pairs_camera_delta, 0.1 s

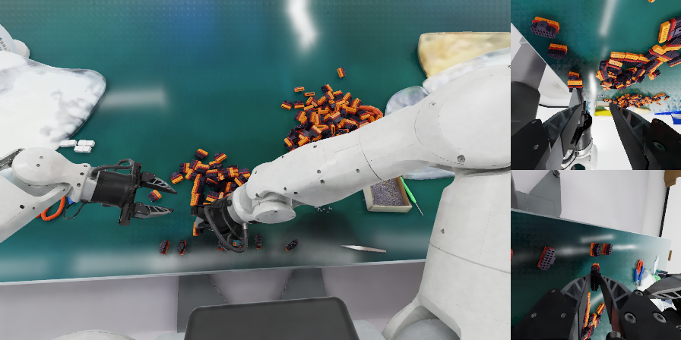R -135 136 640, -66 39 64, -75 -29 -60, 15. L -205 72 612, 80 25 54, -5 -88 48, 43. Camera 713, 0 -48 -88

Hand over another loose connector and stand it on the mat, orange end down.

R: grip=-8 | L: position x=-6 y=-13 z=-2 rotation rx=+0.1 ry=+0.0 rz=-0.1 grip=+1
